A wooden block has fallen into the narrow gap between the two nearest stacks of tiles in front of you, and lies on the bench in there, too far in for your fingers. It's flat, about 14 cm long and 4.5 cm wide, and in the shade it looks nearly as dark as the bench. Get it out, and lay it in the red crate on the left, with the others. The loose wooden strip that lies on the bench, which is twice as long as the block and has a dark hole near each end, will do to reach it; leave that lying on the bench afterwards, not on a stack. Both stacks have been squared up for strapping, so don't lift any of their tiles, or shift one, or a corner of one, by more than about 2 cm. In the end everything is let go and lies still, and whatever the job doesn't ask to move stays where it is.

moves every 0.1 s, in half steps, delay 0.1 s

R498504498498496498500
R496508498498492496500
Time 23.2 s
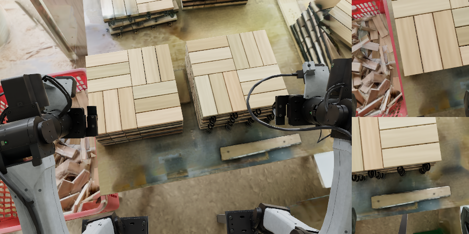C570 R573655314498589546600500505098 L437654307498588547600501502098

R490520494494482492500
R482528491489472488500
R473536489489460484495
R471538487487454481495
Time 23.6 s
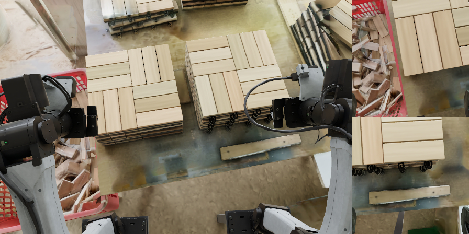C570 R572658314497590543599497513097 L437654307498588547600501502098

R471542485487450479495
R473538485487450479500
R473540483487450479500
R475540483487450479500
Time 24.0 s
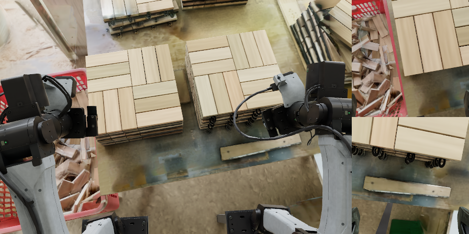C570 R567665312496594534593490536092 L437654307498588547600501502098

R473542483487448479495
R475540485487448479495
R475540485487448479495
R475542485485450479500
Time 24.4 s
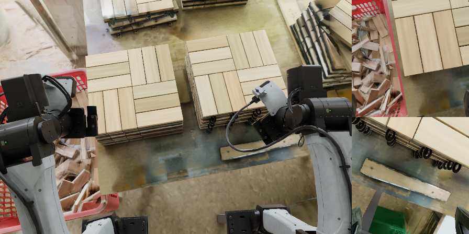C570 R563671309498596527579485559087 L437654307498588547600501502098

R475546485485450479500
R475546485483450479500
R477546485483450479495
R477544485483450477495
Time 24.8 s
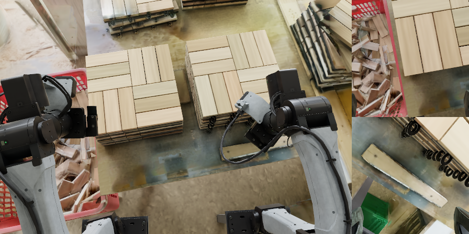C570 R558678307502598520561483578084 L437654307498588547600501502098

R477546485483450477495
R477546483483450477500
R479546483483450479500
R481546481481450479500
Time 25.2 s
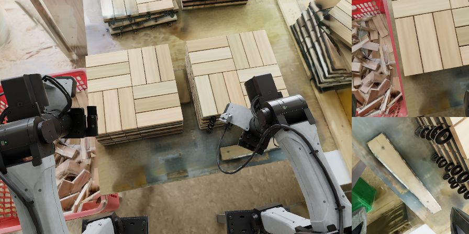C570 R554685305508599514538485591078 L437654307498588547600501502098

R481548481481450477495
R481550481481452477495
R485564483483454479500
R491576484483456479500
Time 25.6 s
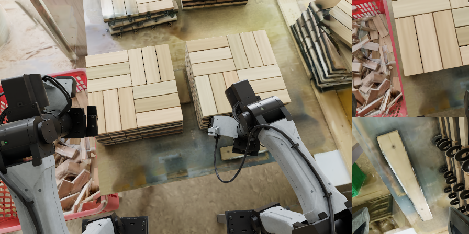C570 R550692303514599509513489599074 L437654307498588547600501502098

R497586488485462483500
R500590494487468485500
R500584498491474488500
R498554502496480492500
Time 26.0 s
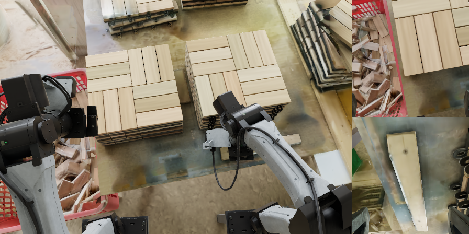C570 R549706301521598504496496600074 L437654307498588547600501502098

R498544502496484494500
R498540502496486494500
R502546494494486492500
R504544490492486492500
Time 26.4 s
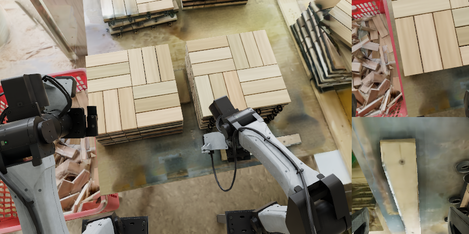C570 R549713303523597506489496599074 L437654307498588547600501502098

R504534490494488494500
R502526492494490494500
R504524490492490494500
R503524488492490494500
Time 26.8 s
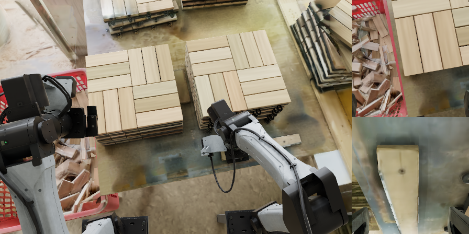C570 R549718303524597507485497599074 L437654307498588547600501502098

R505524484492492494500
R505524484492492494500
R505520484492492494500
R503514484492494494500
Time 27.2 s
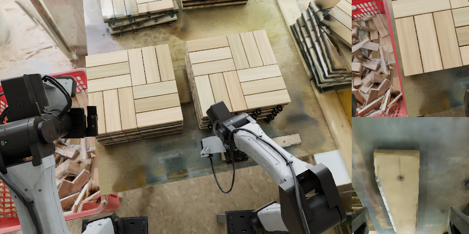C570 R549721303524597507483497599074 L437654307498588547600501502098

R505508484492494494500
R505506484490494494500
R507506482490496494500
R507506482490496494500
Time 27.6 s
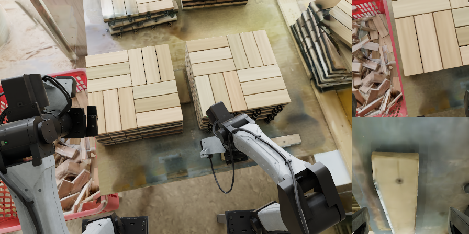C570 R548722304524597507482497598074 L437654307498588547600501502098

R505504482492496494500
R505502484492498494500
R505502486494498496500
R506500490
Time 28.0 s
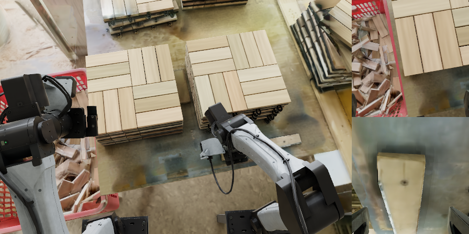C570 R549722302525597505480500598074 L437654307498588547600501502098

R504500496
hold
hold
hold
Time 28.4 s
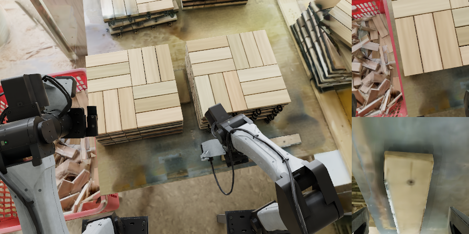C570 R549723301526596504480502598074 L437654307498588547600501502098

R502504502
R502510502
R502510502
R500514506502502502500
R498516510
R497516512504504502500
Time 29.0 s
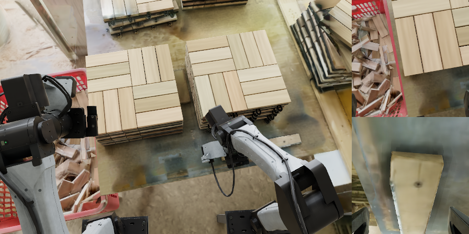C570 R550724300527596502480503598074 L437654307498588547600501502098

R497518512504502502500
R499518512506504504500
R499516512506504504500
R499516512506504504500
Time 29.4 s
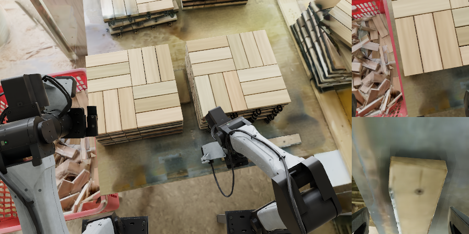C570 R550726299527596502480504598074 L437654307498588547600501502098

R497518516506504504500
R497520514504504502500
R497522514
R497520514506504502500
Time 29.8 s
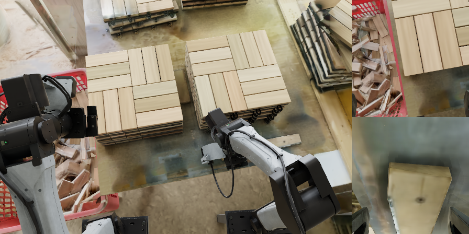C570 R550729299527596502480504598074 L437654307498588547600501502098

R497516514506504504500
R497518512506504504500
R497520514506504504500
R497516512504504504500
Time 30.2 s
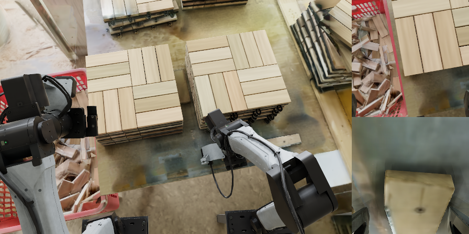C570 R550731300527596502480503598074 L437654307498588547600501502098

R497516512504504502500
R500500500500500500500
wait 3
R500500504500500500488
R498498510500500500488
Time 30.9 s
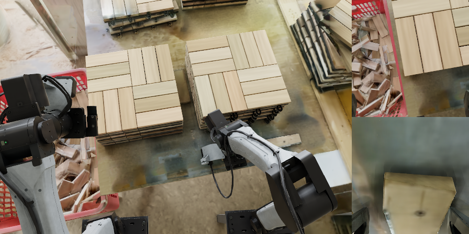C570 R550731300527596503480503598071 L437654307498588547600501502098

R498498508500500500460
R498498508500500500460
R498498508500502500460
R496498508500502502460
